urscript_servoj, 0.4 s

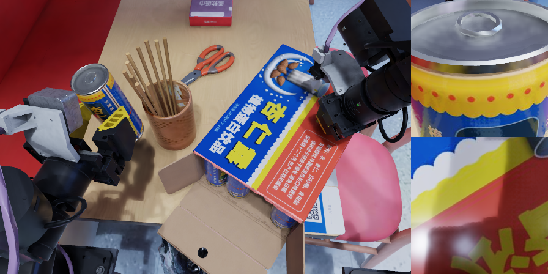R joints 30 77 61 -54 0 1, 255 -167 152, 30 16 -94, 48 -88 0, 0. L joints -82 26 23 -10 -71 -17, 178 180 261, 98 -17 -8, -17 -98 8, 50. Camera -39 6 581, 50 8 -86, 8 -100 -5
servoj([0.5161, 1.3490, 1.0692, -0.9504, 0.0039, 0.0116]) # right
rq_move(255) # right
servoj([-1.4260, 0.4591, 0.4006, -0.1736, -1.2403, -0.3023]) # left
rq_move(121) # left

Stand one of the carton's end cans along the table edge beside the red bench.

servoj([-1.0772, 0.4046, 0.2960, -0.1252, -1.0933, -0.2014]) # left
rq_move(164) # left
